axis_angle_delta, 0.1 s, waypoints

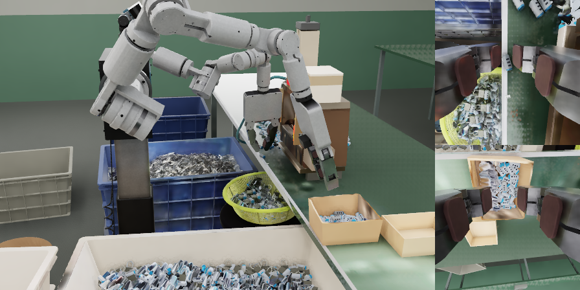R 596 -518 175, 35 8 -93, 0 100 8, 52. L 547 145 38, 5 26 -96, 100 1 6, 31. Camera 84 -1769 769, 13 93 -34, 99 -14 0

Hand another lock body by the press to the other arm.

right position: 0.0 0.0 0.0; rotation: 0.11 0.95 0.29 0.7; gripper: 5.3
left position: 0.3 0.0 -1.0; rotation: -0.03 0.28 0.96 0.2; gripper: 4.5
